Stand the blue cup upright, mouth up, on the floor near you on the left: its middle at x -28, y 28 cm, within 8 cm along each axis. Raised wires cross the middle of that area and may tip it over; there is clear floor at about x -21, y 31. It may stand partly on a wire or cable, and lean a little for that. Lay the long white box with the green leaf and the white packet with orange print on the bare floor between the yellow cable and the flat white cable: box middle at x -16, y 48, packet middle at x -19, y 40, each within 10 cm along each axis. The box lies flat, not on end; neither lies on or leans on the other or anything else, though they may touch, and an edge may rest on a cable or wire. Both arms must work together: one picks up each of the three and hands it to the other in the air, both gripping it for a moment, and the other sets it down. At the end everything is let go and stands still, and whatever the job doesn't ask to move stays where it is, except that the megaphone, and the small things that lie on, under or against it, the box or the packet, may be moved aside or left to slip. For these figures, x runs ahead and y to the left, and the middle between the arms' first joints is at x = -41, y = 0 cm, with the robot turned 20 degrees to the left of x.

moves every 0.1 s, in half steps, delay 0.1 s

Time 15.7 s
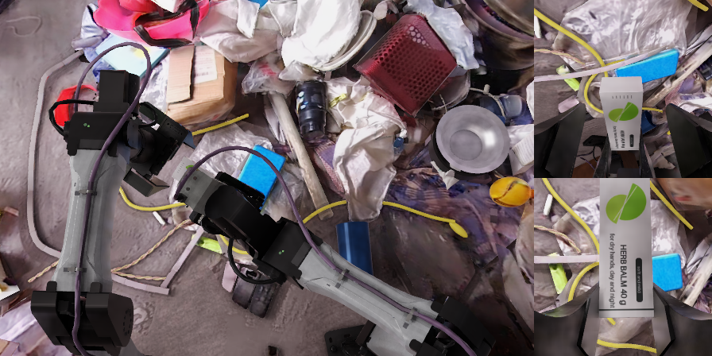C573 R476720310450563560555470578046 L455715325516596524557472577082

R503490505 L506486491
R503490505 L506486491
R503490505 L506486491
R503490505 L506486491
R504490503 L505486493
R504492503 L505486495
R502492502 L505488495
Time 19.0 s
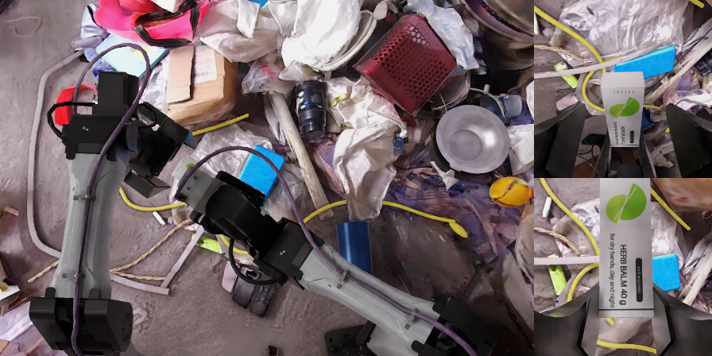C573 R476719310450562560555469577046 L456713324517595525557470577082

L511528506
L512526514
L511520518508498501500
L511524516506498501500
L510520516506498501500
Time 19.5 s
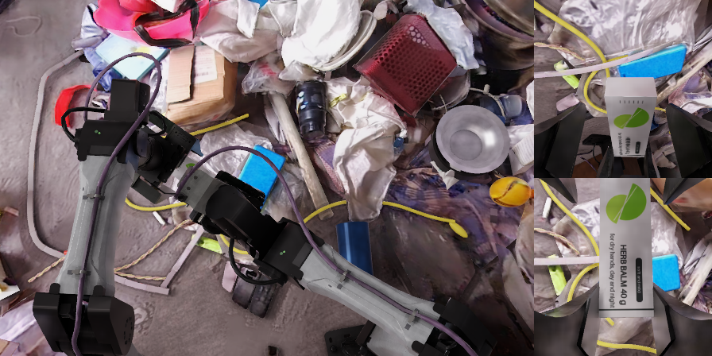C573 R476719310450562560556469577046 L458718322517596522557472577082

L503510519508498501500
L504508515508498503500
L506508511508498503500
L509508510506498503500
L509508510506498503500
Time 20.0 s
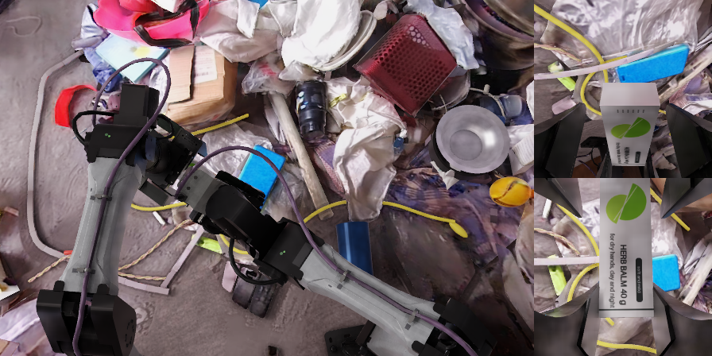C573 R476719310450562561556469577046 L461722322518596522557472577082

L502506512506498503500
L498506512506498503500
L494502513506498503500
L494500513506498503500
L494500511505498505500
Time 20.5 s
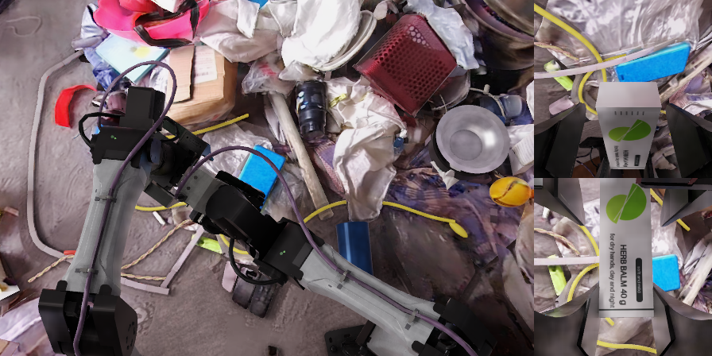C573 R476719310450562561556469577046 L463723321518596522557472578082

L494500511505498505460
L494500511505498505460
L492500511505498505460
L490500511505498505480
L492500509505500505481
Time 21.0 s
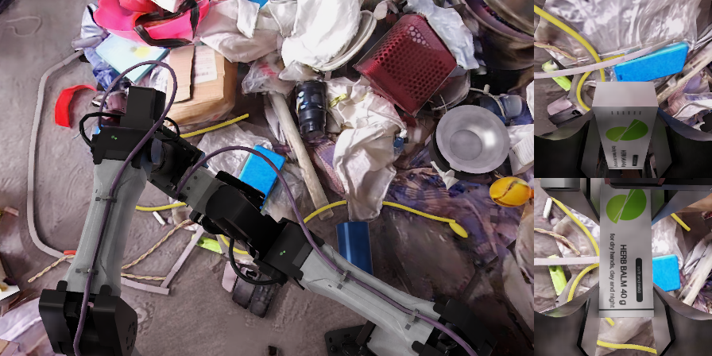C573 R476719310450562560555469577046 L463723322518596522556471578045

L492500509506500503481
L492500509
L492500509
L492500509
L492500509503500505490
L492500509
L492500509
L492500509
L492500509
L492500509
L495500507
L495500507
L494500509
L492500509
L492500509
R500500500500500500530 L493500507
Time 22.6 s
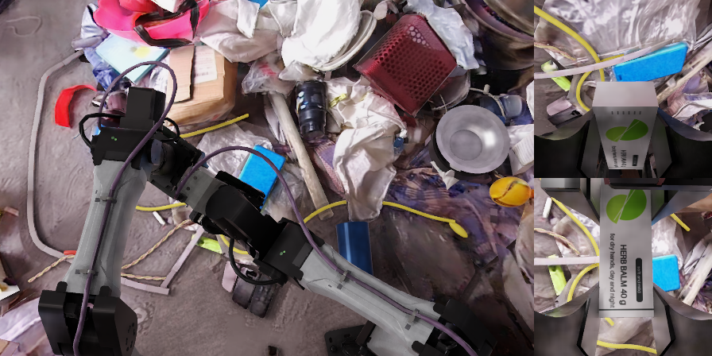C573 R476719310450562560555469577046 L463723322518596523556471578045

R500500500500500500530 L495500507
R502502500500500500523 L495500507
R502504498 L497500506
R502504498 L497500504
R502506498 L499500504
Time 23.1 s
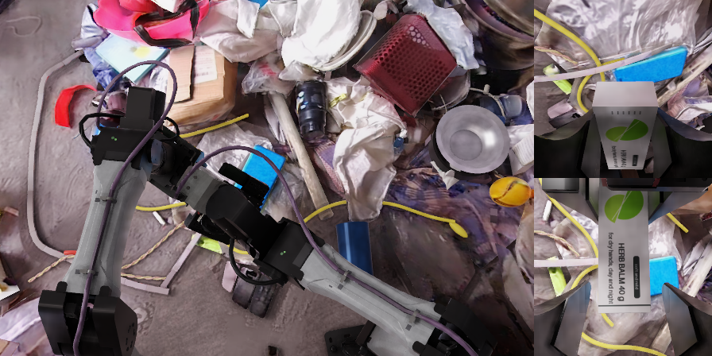C573 R476718310449561561556469577074 L462723322516596524556471578045

R502508498
R502508498 L477506514
R502508498 L457512525
R502508498 L434518533502506502490
R503508496 L416524539499510504490
R502508498 L433526535500512502490
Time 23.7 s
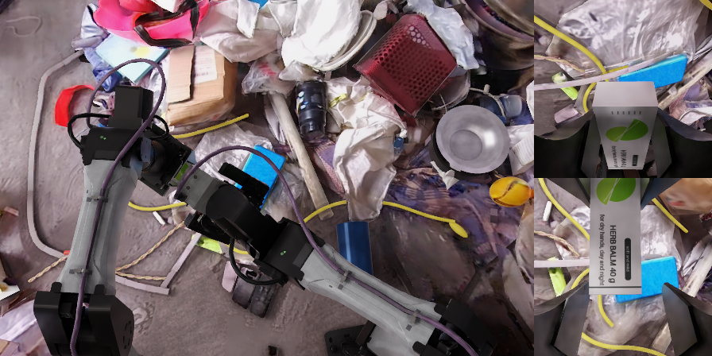C573 R476718311449561561556469577074 L456723324515596525557471577045

R517504505496504497500 L433532523497522504490
R531502511492510497500 L431534513495530507490
R540498515490512498500 L421532511495534507490
R558496520486518498500 L415532508492538509490
R572496520482522497500 L413536500492540509490
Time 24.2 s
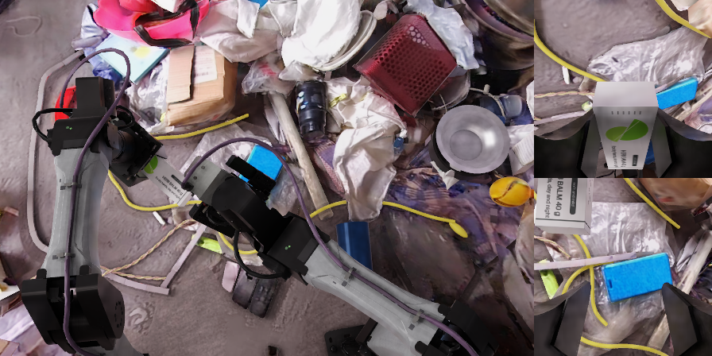C573 R479716314452560564561470573074 L440726329511596527567473569045

R576500519478522496500 L417536496490540511490
R578502517476522496500 L416538492488540510490
R579506513474522496500 L414538494488542510490
R576508509472520497500 L412540491488540510490
R576510505472520497500 L409540487488540512490
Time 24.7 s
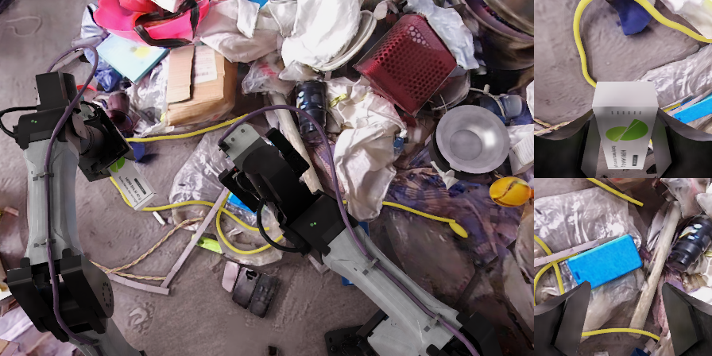C573 R495711324466563570576475560074 L424729330508596525582479554045

R577512503470520495500 L407542486486540512490
R575516500470520495500 L409540489488540512490
R575520498469520493478 L407542488486540512490
R576528496467520490478 L405544486486540514490
R574536496465520490486 L407544486486540512490
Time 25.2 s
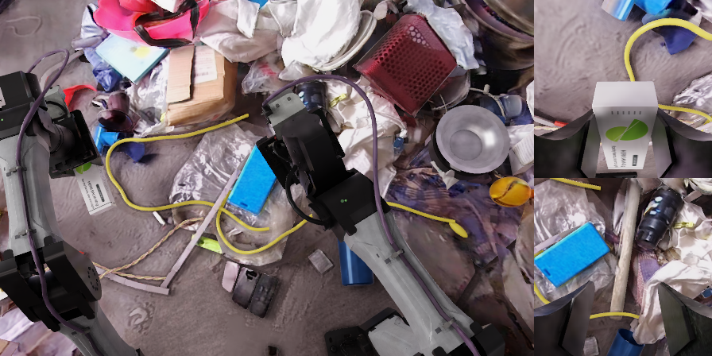C573 R512706330480567571587479545060 L406732330504597524593488535045

R574542494464520488500 L407548486486538512490
R577544491464520486500 L407552486486538512490
R575544488464520486500 L411556485486536510490
R577544487466522484500 L427570490487528506490
R584544486465524482500 L440582496487522504490
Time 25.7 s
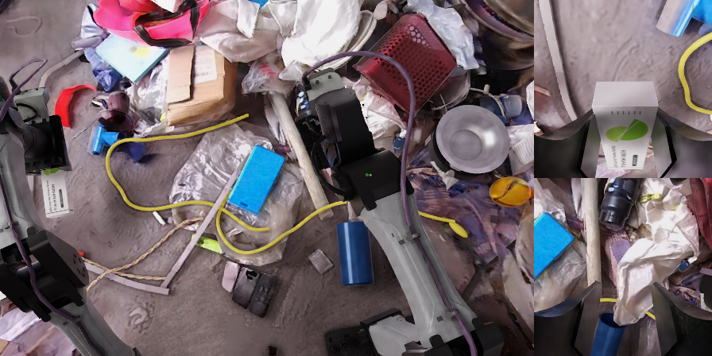C573 R527705334495574567593479531053 L389737330499598522599497515045

R578544483467522480500 L455584501489516502490
R584542484467524478500 L462586508492510501490
R588542482465526478500 L466588510494506499490
R582540483467524478500 L471588505492504499490
R586538482467524478500 L476586498490502496490
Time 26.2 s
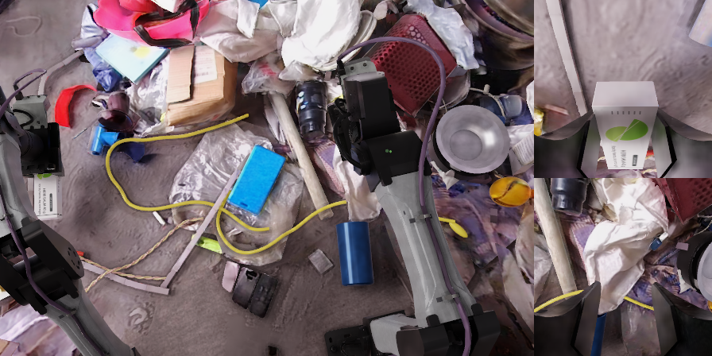C573 R543706336512580559595474516053 L383746331498598520600500508045

R588538480465526476500 L483578493490500496490
R583536479467524478500 L488572490490500496490
R586538480465524478500 L490562488490500496490
R589538478465526478500 L490556488491500494490
R583536479465524480500 L490550488491500494490
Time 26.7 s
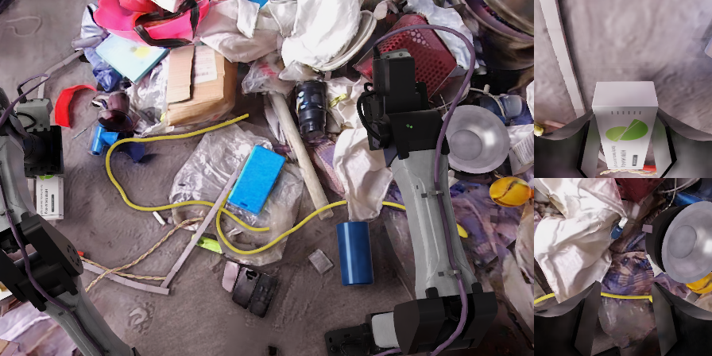C573 R559707338530581550594465501053 L382751332498598521600501507045

R582550483467522480500 L492550487491500494490
R577562487466520482500 L492550485489500494490
R561562486468514486500 L492550485489500494490
R546568493473508491500 L492548485489500494529
R533568499479502494500 L494550485489498494529
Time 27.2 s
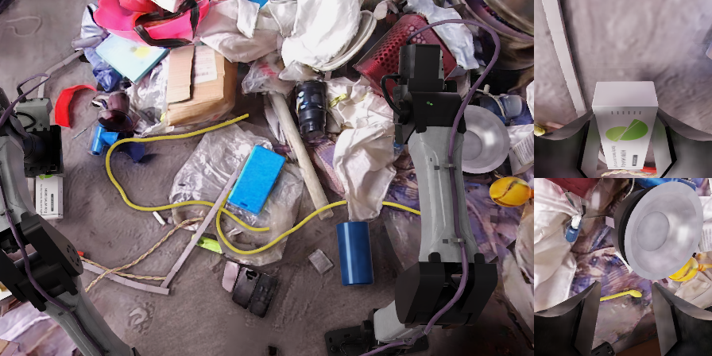C573 R574712339544582536590457490053 L381751332498598521600501506047

R520558499481498495500 L494550485489498494524
R513556492478496496500 L495550483489498494500
R507554485476496496500 L495530479491498494500
R503552480476496496500 L498510475493498495500
R504552478476496498500 L503482470497500495500
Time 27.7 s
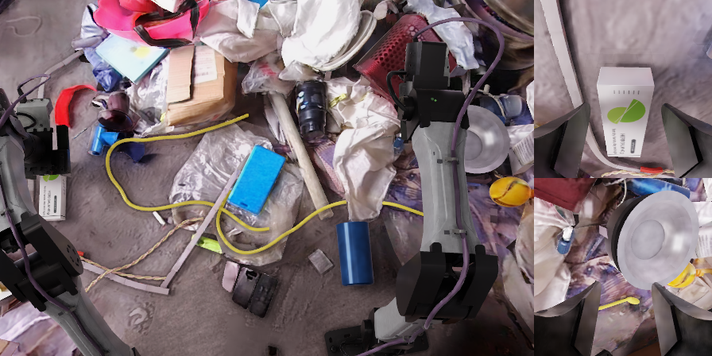C573 R577713342546581537589456488053 L381752332498598521600501506073

R504552478476496498500 L508454465501500496500
R504550478476496498500 L517428460505502497500
R502550478476496498500 L525412460509506497500
R502548478476496498500 L525430462507506495500
R502548478476496498500 L531450461501508492500
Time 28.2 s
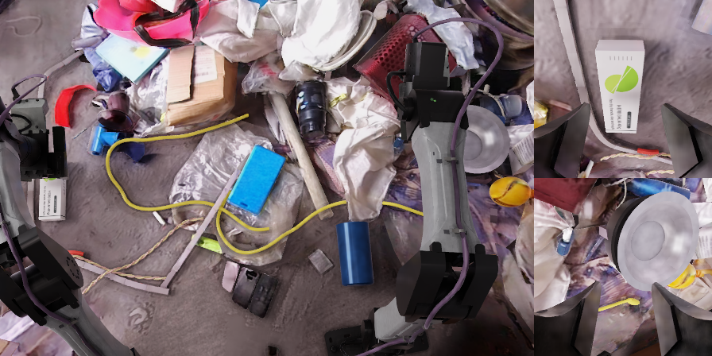C573 R577713342546581537589455488053 L383741328496597525600503506073

R502550476474496498500 L533470461498508489500
R502550476474496498500 L535478461496510489500
R502548476474496498500 L534478465496508489500
R502548476474496498500 L533476473497508491500
R502550476474496498500 L528484478497506491500
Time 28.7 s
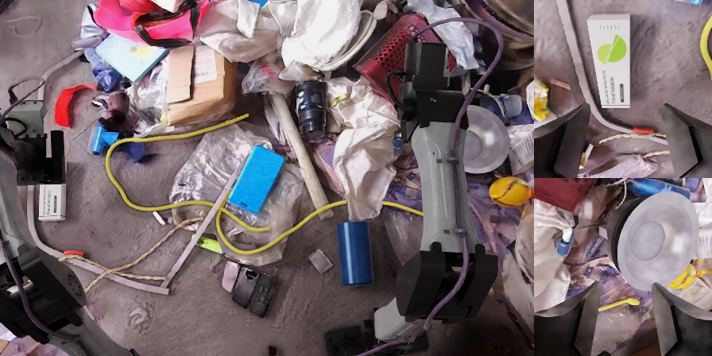C573 R577713342546581537589455488053 L386733323496596527600503503073

R502550476474496498500 L526490478497506491500
R502548476476496498500 L526492480497508491500
R502548476474496498500 L526492480497508491500
R502550476474496498500 L527488482497508491500
R502548476474496498500 L527488482497508491500
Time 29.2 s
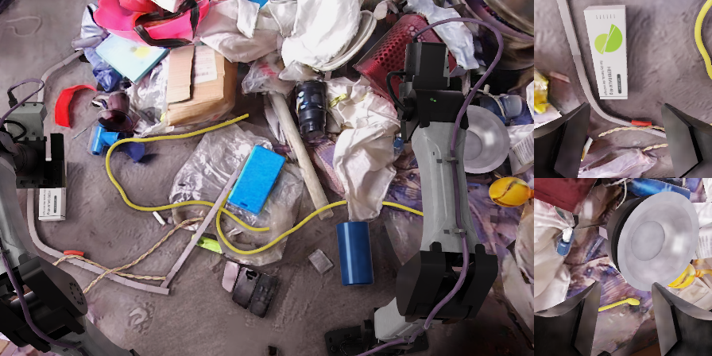C573 R577713342546581537589455488053 L388731321496596528600503502073

R502548476474496498500 L527490482498506489500
R502550476474496498500 L527496486496506489500
R502548478476496498500 L524500488496506489500
R502548478476496498500 L522502489495506491500
R502548476476496498500 L520502491497506491500
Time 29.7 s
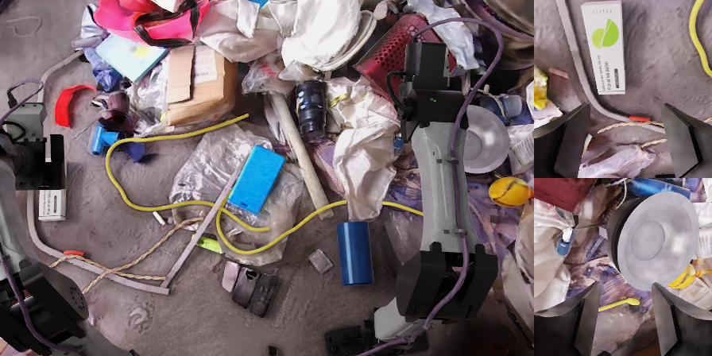C573 R577713342546581537589455488053 L389729320497596529600503501073

R502548476474496498500 L520502491497506491500
R502548476474496498500 L520502491497504491500
R502548476474496498500 L519500493497504491500
R502548476476496498500 L519500493497504491500
R502548476476496498500 L519500493497504491500
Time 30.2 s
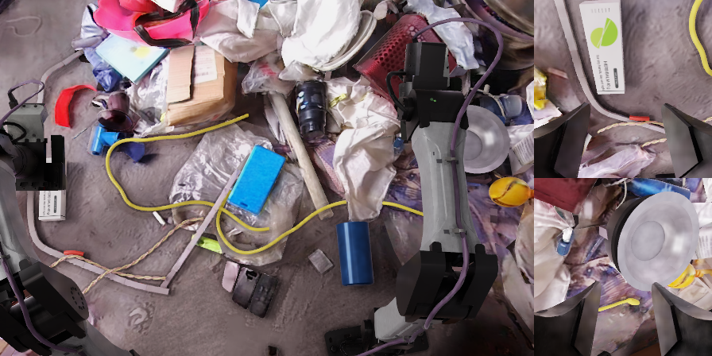C573 R577714342546581537589455488053 L389729319497596528600503501073

R502544478478498498500 L517500493497504491500
R503536482480498499500 L519500493497504491500
R503534482480498499500 L519500493497504491500
R501534482482498499500 L519500493497504491500
R501530482482498499500 L519500493497504491500
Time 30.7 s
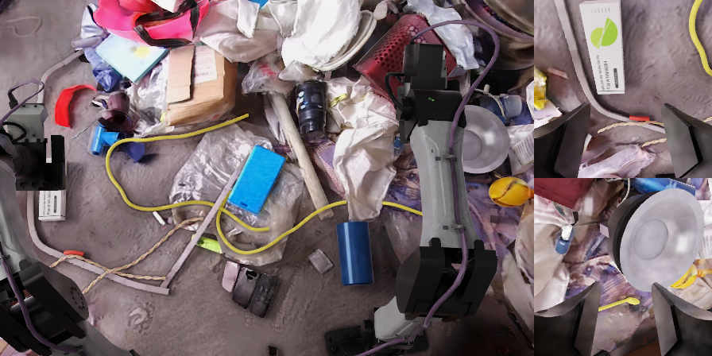C573 R577716341546582535589455490053 L389729319497596528600503501073

R501530482482498499500 L519500493497504491500
R501528482482498499500 L515500492497504493500
R501528482482498499500 L511500496499504496500
R501528482482498499500 L507498497
R501528480482498499500 L504498499
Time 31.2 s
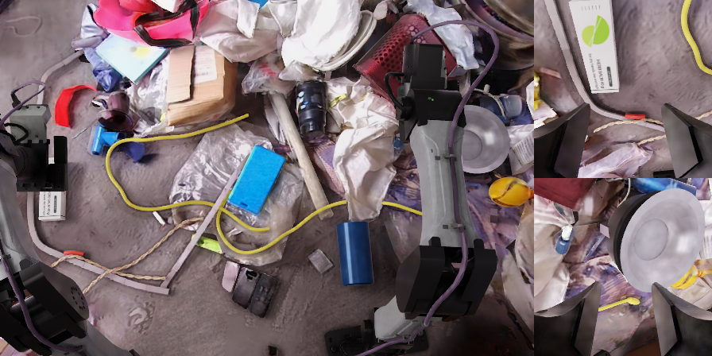C573 R577716341546582535589455490053 L391729319500596527600500500073

R501528480484498499500
R501524482484498499500
R501522482486498500500
R501522482486498500500
R501522482486498500500
R501522482486498500500
R501522482486498500500
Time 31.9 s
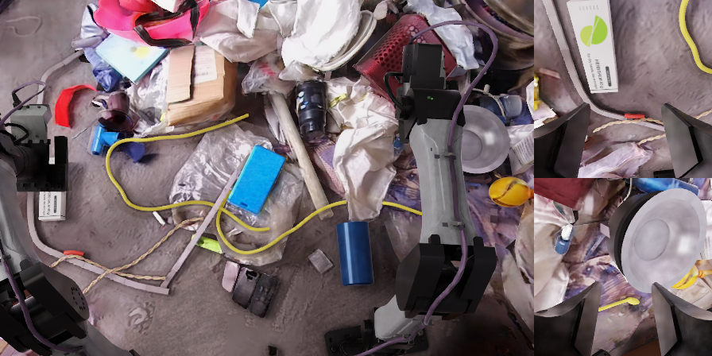C573 R577717341546582534589454491053 L391729319501596528600499499073

R501520482488500500500
R501516484490500500500
R502508490494500499500
R501504494
R501504494
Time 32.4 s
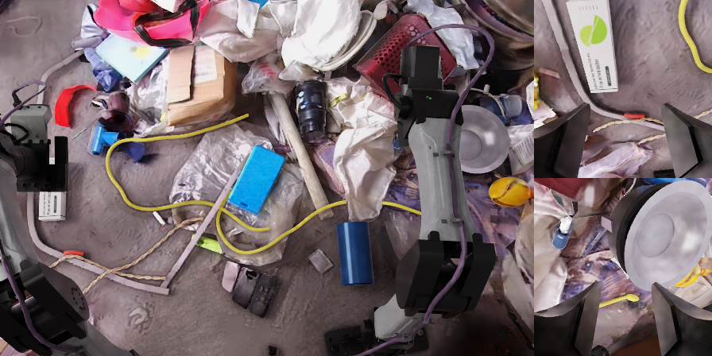C573 R577719339546584530589454494053 L391729319501596528600499499073

R501504494
R501502496
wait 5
R510518504
R516530511
R518530513
R516528523
R514522527508498501500
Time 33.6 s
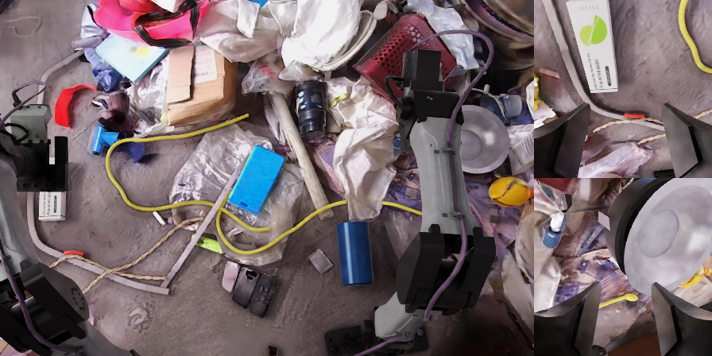C573 R579723338546585526588453495053 L391729319501596528600499499073

R513520529510498502500
R511520528508498501500
R506514525508498501500
R502512525508498503500
R502512523508498503500
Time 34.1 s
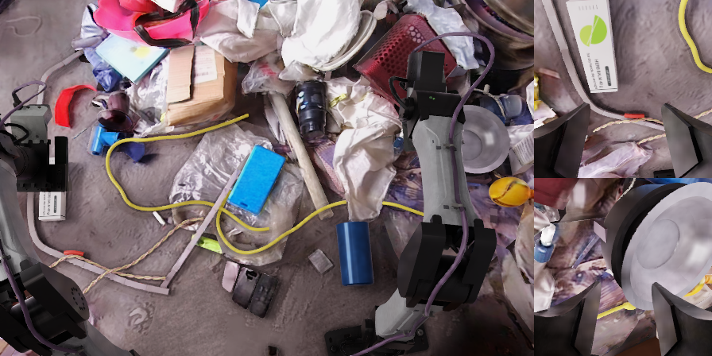C573 R582727340547584526588452495053 L391729319501596527600499499073

R504514523508498503500
R506518523508498503500
R503514521508498503500
R499510520510498504500
R497504518510498504500
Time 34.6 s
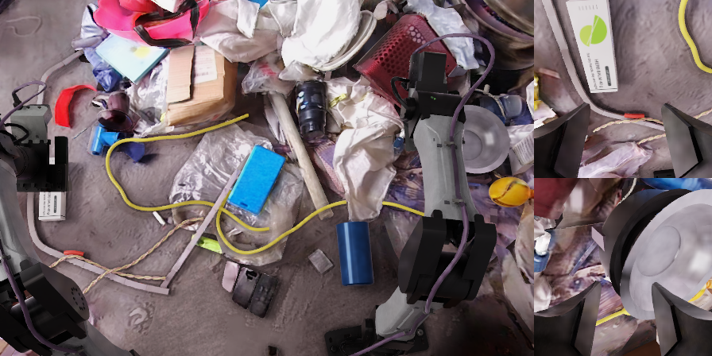C573 R584730341548584526588452495053 L391729319501596527600499499073

R497502518510498504500
R497500518510498504500
R497498518508498503460
R495498515508498503460
R495498515508498503464
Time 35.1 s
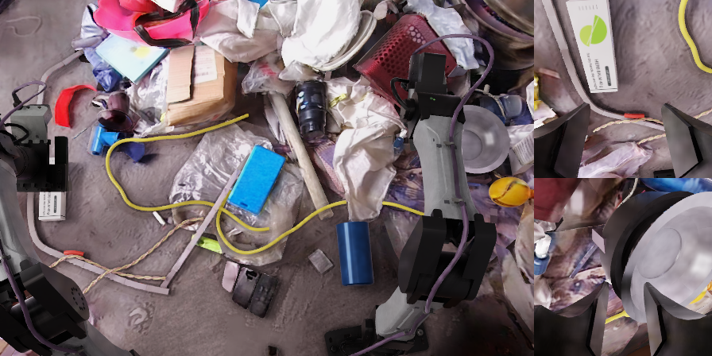C573 R584730341548584526587451495028 L391729319501596527600499499073

R491502515507500507481
R490502512507500507482
R488502512507500507483
R488502512507502507490
R488502512507502507490
R490502512507502507490
R488500512507502507490
R488500512507502507490
R488500512509502508490
R488500512509502508490
R488500512507502507490
R488500512507502507490
R488500510507502507490
R488500512509502508490
R488500512509502508490
R490500512507502507490
R490476512508502503490
R490452511508502501490
R490418512507502497490
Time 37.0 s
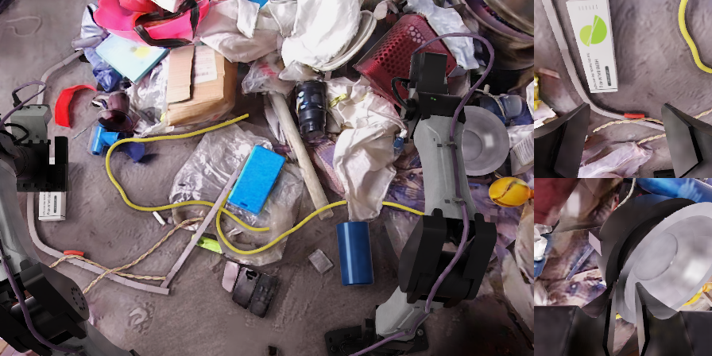C573 R585729342549583527587450496018 L391729319501596527600499499073

R492394509507502493490
R493380503506502489490
R492378499503502484486
R497376495503502482486
R501374492504504478486
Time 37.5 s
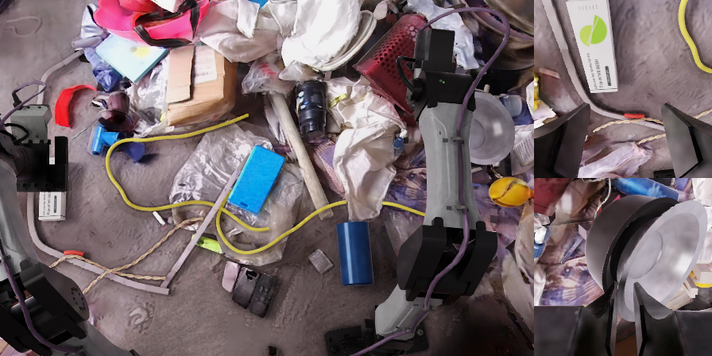C573 R583713344551582528585448497015 L391729319501596527600499499073

R497404459505504481490
R490432429507504483490
R486454425508504489490
R484446416516506490490
R485440420526506490490
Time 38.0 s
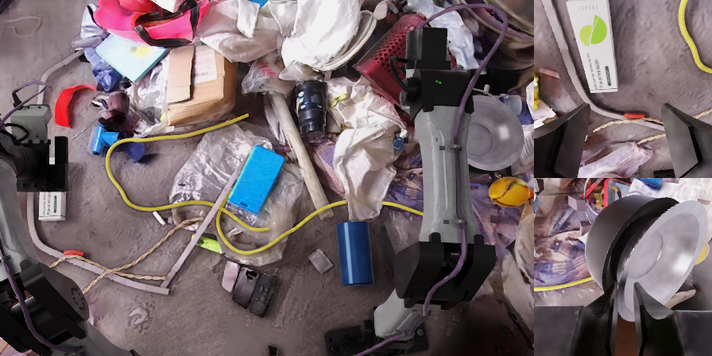C573 R581705335555580524583444501015 L391729319501596527600499499073

R485450420526506490490
R485456422528506490490
R484460428530506491490
R485466435530506491490
R485472435530506491490
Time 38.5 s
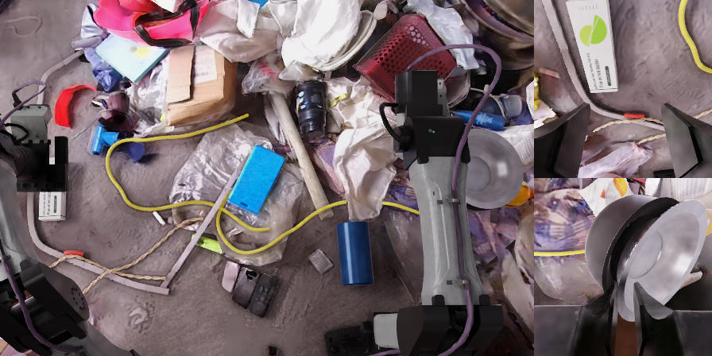C573 R576704317556579525582442500015 L391729319501596527600499499073

R485480433530506491490
R488486437530506493490
R488496441530506493490
R489506443528508492490
R491512448526508492490
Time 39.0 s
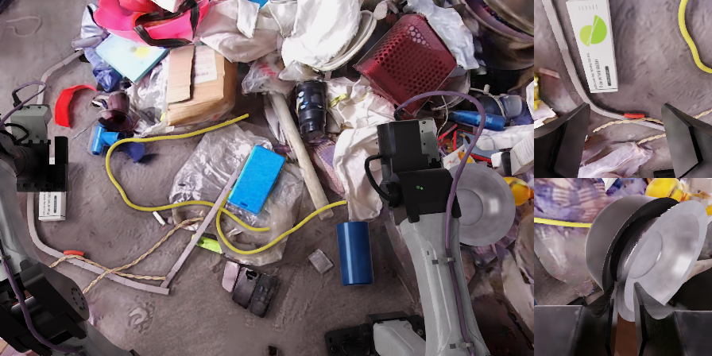C573 R572707302557577530581441497015 L391729319501596527600499499073

R490518450527508494490
R491522448527508494490
R492522452527508494490
R493528456525508494490
R495536457523508494490
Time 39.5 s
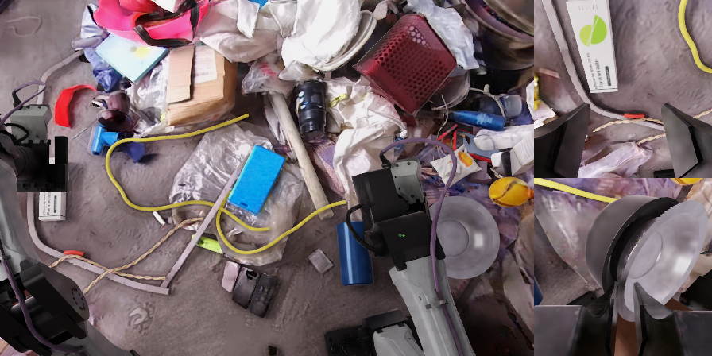C573 R568716291557575533581441496015 L391729319501596527600499499073

R500530465523508494490
R504536478521510495490
R509544493521510495490
R510544502519508495490
R506536513521504497490
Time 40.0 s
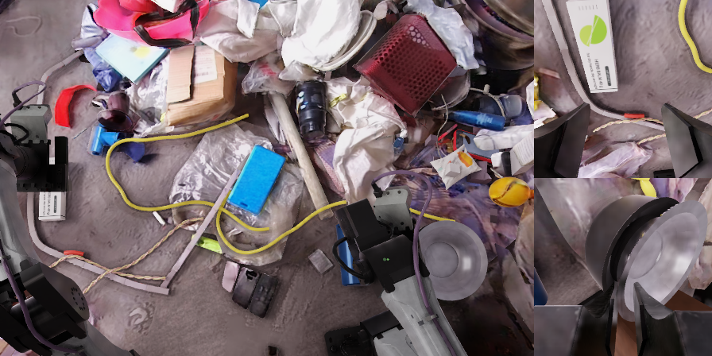C573 R567729282559574533580440493015 L391729319501596527600499499073

R500520522525502498490
R499520520520502499490
R495514517516502503490
R492510513513500506490
R490506511511500506490
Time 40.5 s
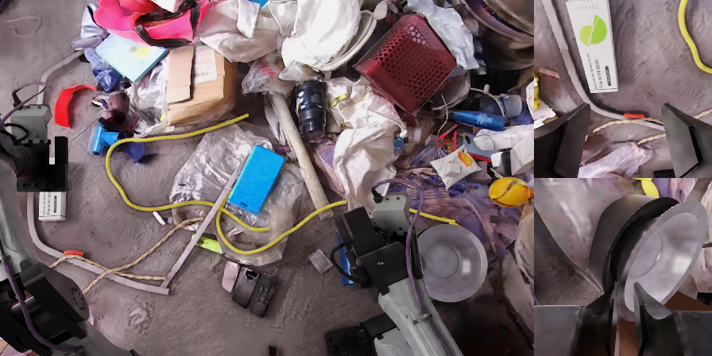C573 R568734282563569535576437489015 L391729319501596527600499499073

R490506511511500508490
R490504511509500508530
R490504511509500508530
R490504511509500508524
R491504507507500507500
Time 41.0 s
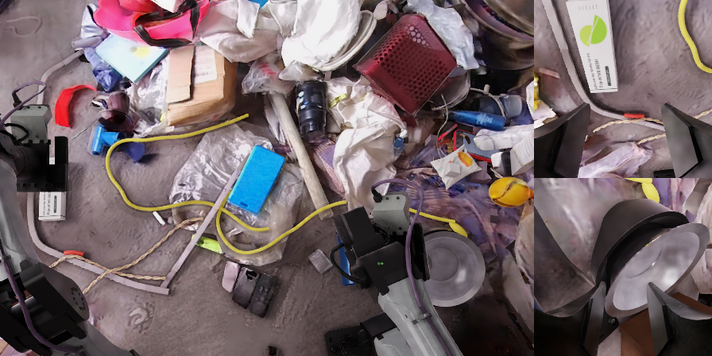C573 R568734283563569536576437488043 L391729319501596527600499499073

R491504507507500507500
R491504505507500507500
R491504505507500505500
R480484499507500505500
R469464493507500507500
R464436496511500510509
R468414499514504513509
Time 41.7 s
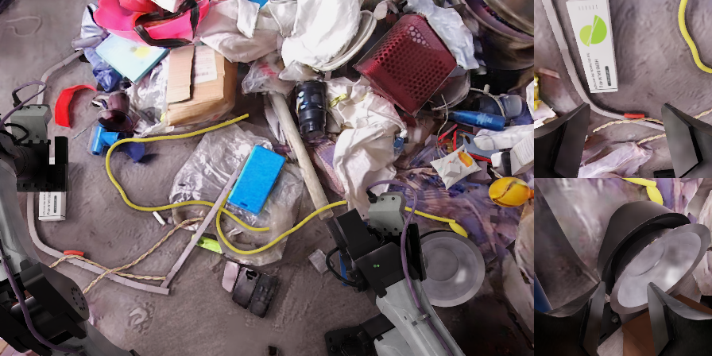C573 R566734283561569539578438489044 L391729319501596527600499499073

R497426518519504521506
R524446537522504528500
R529470533516500525500
R518470560525488531500
R510466585531478536500
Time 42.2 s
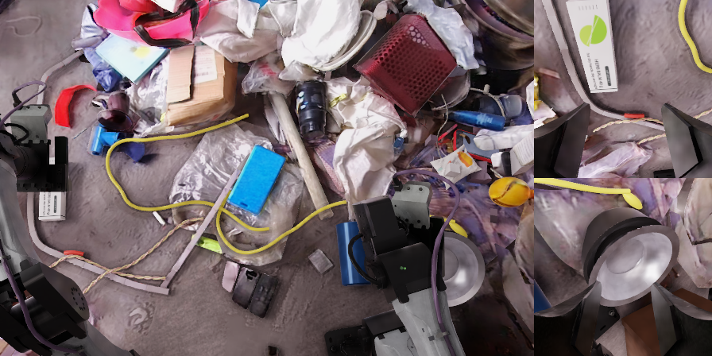C573 R569723285558572539582447478052 L391729319501596527600499499073

R508466585533480532500
R510456597539476533500
R508448609545470534500
R507446601544476530500
R510442609548474530500
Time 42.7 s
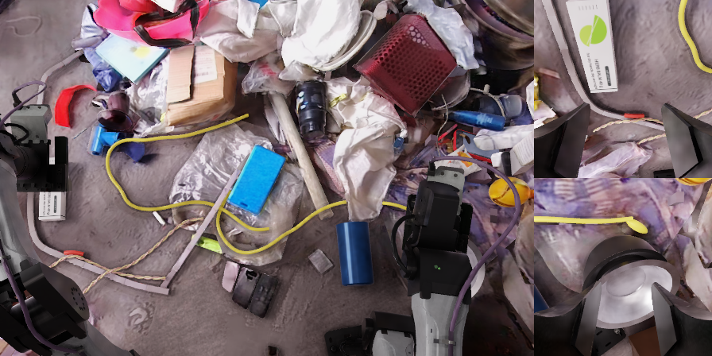C573 R576722293545577545589463474052 L391729319501596527600499499073

R509444615550472531500
R511442603546478526500
R516442608549478524500
R517442616551476523500
R522444611549480520500
